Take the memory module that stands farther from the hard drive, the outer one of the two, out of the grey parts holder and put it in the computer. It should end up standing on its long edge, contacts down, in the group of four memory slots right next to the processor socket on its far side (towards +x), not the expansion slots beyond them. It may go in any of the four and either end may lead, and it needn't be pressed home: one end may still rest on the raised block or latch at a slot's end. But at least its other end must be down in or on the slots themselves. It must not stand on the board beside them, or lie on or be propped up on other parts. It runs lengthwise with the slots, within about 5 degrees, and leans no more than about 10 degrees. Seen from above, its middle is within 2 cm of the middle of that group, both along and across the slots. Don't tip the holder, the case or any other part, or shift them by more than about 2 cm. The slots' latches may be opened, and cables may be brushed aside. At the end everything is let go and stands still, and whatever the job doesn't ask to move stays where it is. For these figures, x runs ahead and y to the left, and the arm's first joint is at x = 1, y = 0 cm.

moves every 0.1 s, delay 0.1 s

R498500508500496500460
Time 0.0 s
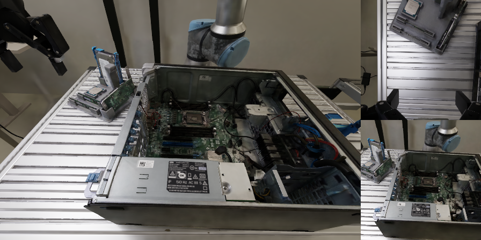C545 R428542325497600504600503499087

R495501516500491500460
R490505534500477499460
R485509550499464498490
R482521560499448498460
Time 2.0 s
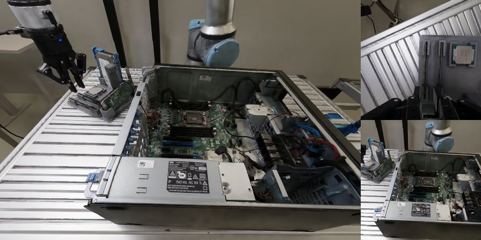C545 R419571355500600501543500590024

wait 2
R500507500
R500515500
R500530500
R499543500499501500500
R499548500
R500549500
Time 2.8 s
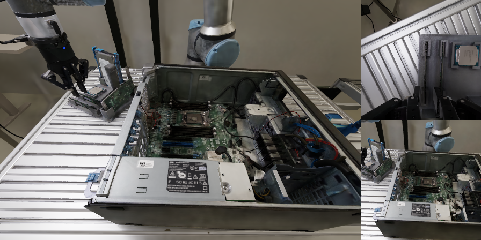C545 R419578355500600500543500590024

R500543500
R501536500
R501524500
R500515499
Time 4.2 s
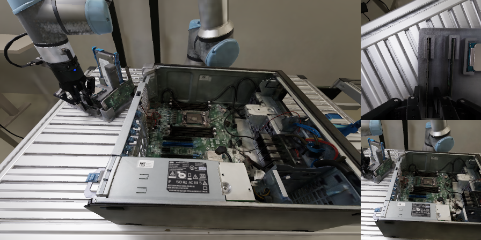C545 R419591355500600500544500590024

hold
R500499500500500500484
hold
hold
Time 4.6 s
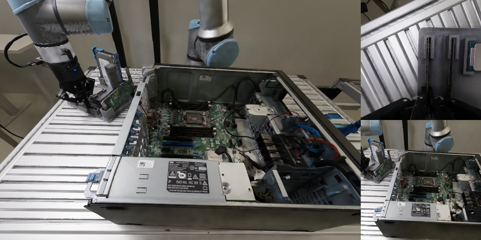C545 R419591355500600500544500590004

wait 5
R500496500
R501491500
R501484500
R500477500
R500464500
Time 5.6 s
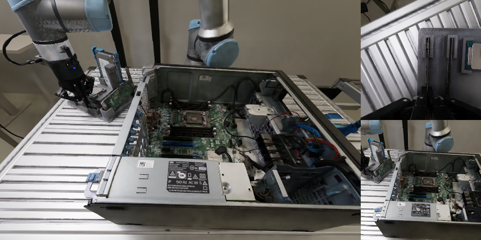C545 R419588355500600500544500590004

R500452500
R500431500
R500412500
R501397500
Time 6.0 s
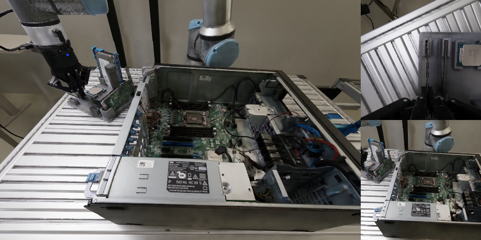C545 R419575355500600500544500590004

R502386500
R524393494500498500496
R546402489500495500496
R574429481500492500496
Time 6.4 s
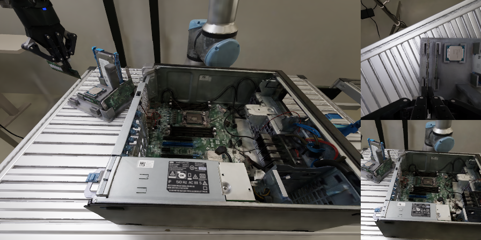C545 R421549354500600500543500590004

R594453476500489500496
R607474473500487500496
R616488471501486499496
R619496471501485499496
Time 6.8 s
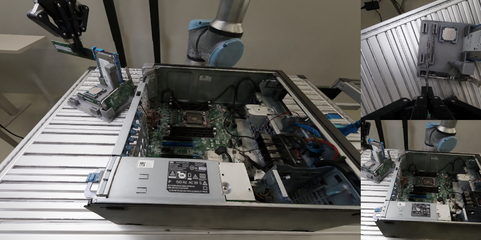C545 R444537347500600500534501594004

R621499470501484500496
R621501471500484500496
R621501471500484500496
R621503471500484500496
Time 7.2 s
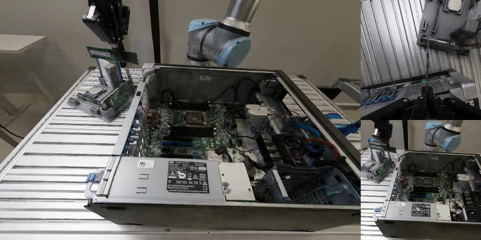C545 R473537339500600500522500598004

R621504471500485500496
R616520472500486500496
R611535474501488500496
R589558479500491500496
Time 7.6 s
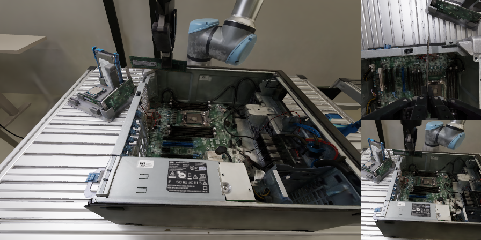C545 R501539331500600500509500600004

R569577484500494500496
R545582490500497500496
R527581495
R515567498
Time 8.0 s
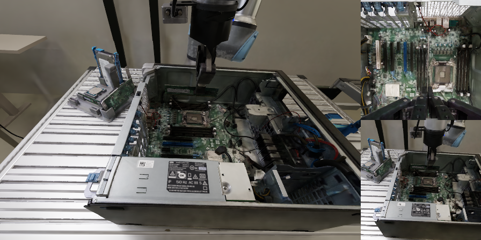C545 R516554327500600500505500600004

R508553500
R504536501
R502522501
R501513501
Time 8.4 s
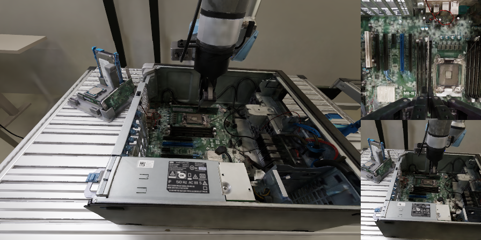C545 R518567327500600500505500600004

R500507501
R500504501
R500502501
hold
